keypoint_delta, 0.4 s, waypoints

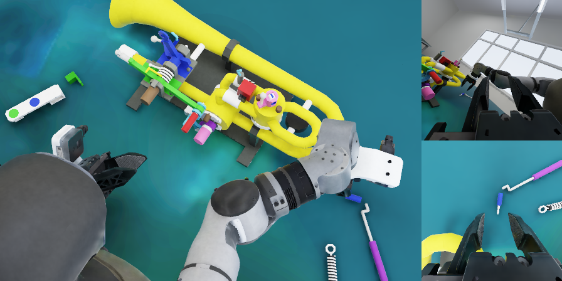R 231 893 270, 29 95 -6, -26 2 -97, 39. L -112 749 251, 85 -52 9, -30 -61 -73, 32. Camera 949, 0 93 36, 100 0 0

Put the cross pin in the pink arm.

R506501497496501501490500493 L500500500502503503499498497
